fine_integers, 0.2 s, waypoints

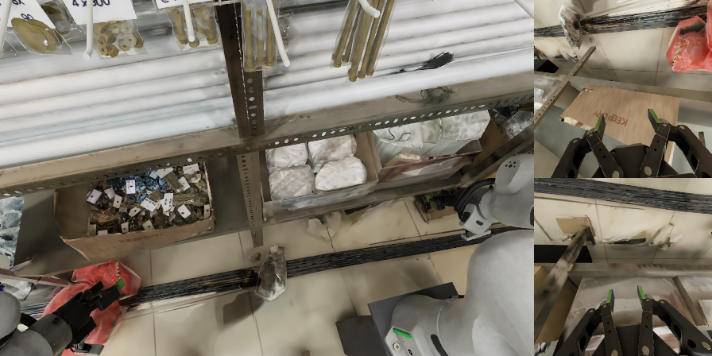R 339 -664 101, 50 0 -87, -13 99 -7, 53. L 289 413 117, 60 -42 -68, 16 90 -41, 88. Camera 100 -10 1002, 43 -10 -90, -22 -98 0
33929,-66448,10107,-1924,26099,-494,5256,28932,41300,11730,131,23997,-5885,8760

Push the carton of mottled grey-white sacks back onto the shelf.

32116,-66166,10204,-1939,26159,-289,8745,28971,41267,11725,159,24011,-5886,8757
